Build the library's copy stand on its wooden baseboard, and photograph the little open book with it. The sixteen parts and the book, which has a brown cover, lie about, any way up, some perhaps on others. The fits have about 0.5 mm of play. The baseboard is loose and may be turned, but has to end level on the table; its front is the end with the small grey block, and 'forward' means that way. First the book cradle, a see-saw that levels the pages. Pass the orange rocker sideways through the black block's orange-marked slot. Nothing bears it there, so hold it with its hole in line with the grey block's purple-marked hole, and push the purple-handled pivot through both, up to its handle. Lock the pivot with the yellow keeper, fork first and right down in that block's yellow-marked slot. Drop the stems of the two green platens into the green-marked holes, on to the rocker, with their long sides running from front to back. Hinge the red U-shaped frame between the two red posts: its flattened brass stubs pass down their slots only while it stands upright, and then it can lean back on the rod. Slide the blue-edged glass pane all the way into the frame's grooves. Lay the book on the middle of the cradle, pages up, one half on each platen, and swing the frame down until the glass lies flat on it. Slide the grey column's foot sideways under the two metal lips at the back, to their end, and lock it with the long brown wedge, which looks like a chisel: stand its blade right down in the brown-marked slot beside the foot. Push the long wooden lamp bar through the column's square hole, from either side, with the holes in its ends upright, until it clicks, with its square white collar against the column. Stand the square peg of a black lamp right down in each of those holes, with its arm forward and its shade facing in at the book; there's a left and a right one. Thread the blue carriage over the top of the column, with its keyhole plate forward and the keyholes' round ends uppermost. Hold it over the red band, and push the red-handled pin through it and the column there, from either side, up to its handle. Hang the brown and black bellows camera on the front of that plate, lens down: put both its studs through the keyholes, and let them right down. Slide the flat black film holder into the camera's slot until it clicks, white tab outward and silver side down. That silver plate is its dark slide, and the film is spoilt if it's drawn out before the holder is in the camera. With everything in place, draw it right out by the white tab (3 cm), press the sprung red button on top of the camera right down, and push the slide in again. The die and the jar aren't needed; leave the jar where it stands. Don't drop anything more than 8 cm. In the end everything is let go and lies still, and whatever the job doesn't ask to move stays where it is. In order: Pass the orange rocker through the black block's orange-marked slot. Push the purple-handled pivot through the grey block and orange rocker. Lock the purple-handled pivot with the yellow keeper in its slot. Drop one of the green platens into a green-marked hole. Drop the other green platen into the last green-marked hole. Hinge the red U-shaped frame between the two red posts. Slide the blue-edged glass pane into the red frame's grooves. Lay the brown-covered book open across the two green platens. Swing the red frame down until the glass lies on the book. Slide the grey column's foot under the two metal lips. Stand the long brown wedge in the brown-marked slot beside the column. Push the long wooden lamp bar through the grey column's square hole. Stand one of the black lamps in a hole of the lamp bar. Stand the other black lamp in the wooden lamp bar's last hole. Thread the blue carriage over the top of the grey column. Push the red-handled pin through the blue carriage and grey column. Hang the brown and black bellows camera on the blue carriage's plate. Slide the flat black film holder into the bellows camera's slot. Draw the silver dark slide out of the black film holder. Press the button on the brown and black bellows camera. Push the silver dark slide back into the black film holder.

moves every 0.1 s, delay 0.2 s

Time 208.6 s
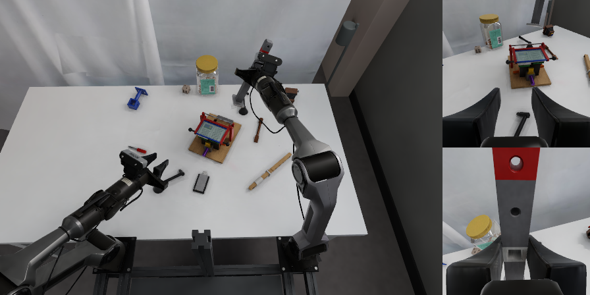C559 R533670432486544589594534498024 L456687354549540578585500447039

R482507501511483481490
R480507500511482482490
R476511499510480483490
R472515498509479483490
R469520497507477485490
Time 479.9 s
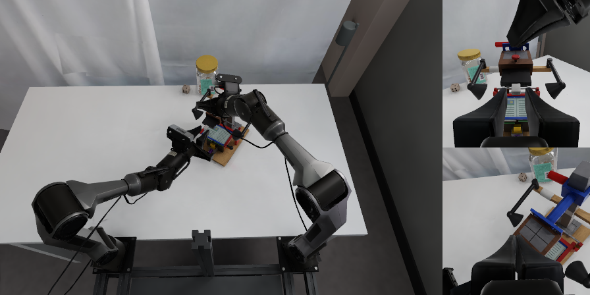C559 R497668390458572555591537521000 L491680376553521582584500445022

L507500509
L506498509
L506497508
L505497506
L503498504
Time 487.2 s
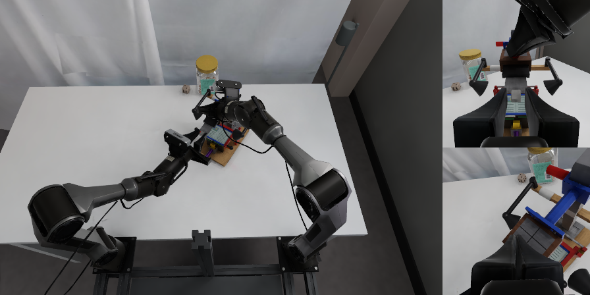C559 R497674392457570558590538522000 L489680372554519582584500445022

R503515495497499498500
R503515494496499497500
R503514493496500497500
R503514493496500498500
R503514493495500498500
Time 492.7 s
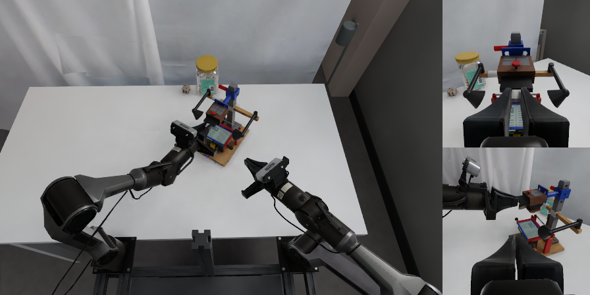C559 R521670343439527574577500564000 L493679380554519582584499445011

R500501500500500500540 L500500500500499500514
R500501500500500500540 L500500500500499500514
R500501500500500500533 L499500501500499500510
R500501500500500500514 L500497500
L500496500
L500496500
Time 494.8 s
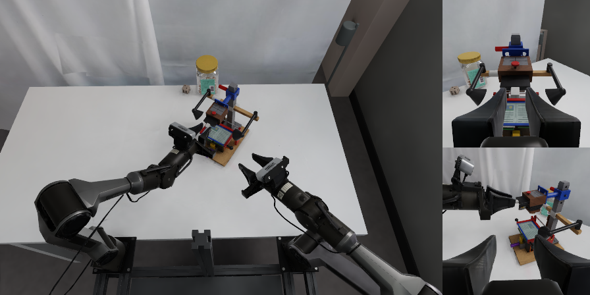C559 R521670343439527574577500564044 L491678377553519583584500446023

L492501489
L492500489
L493500490
L493500490
L494500492
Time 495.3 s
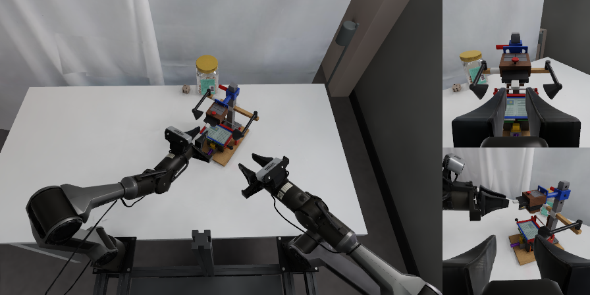C559 R521670343439527574577500564044 L489677373553520582584499446023

L495500494
L496500497
L496501497
L497501498
L497500498
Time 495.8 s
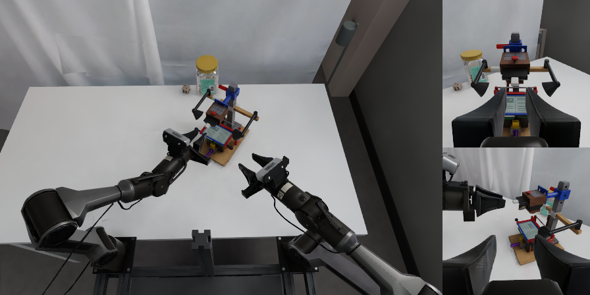C559 R521670343439527574577500564044 L488677371553520582584499446023

L498500499
hold
hold
hold
hold
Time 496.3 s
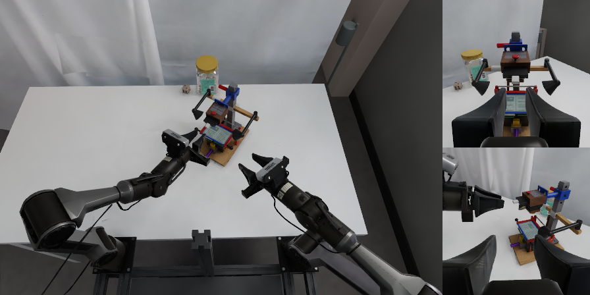C559 R521670343439527574577500564044 L487677370553520582584500446023

hold
hold
hold
hold
hold
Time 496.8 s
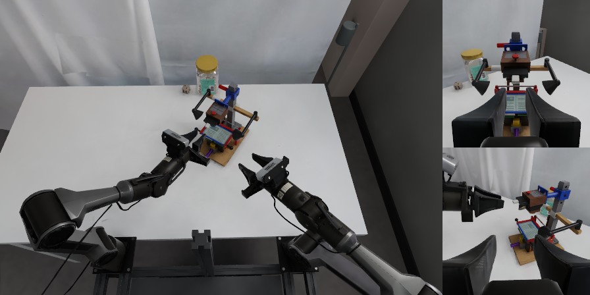C559 R521670343439527574577500564044 L487677370553520582584500446023

hold
hold
hold
hold
hold
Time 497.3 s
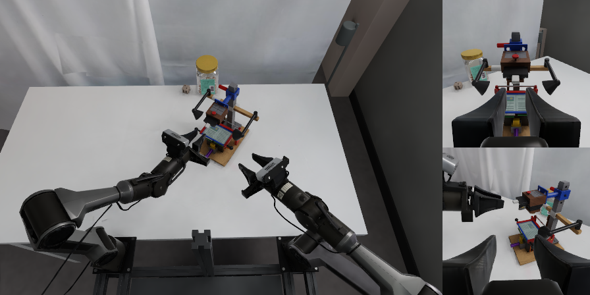C559 R521670343439527574577500564044 L487677370553520582584500446023

hold
hold
hold
hold
hold
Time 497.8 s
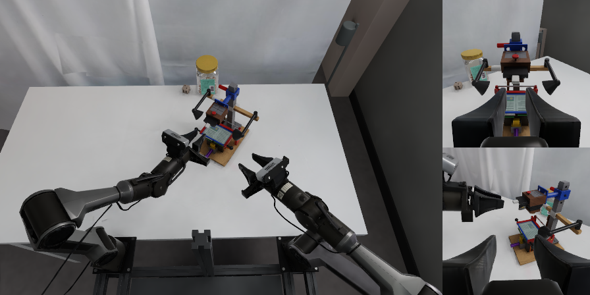C559 R521670343439527574577500564044 L487677370553520582584500446023

done
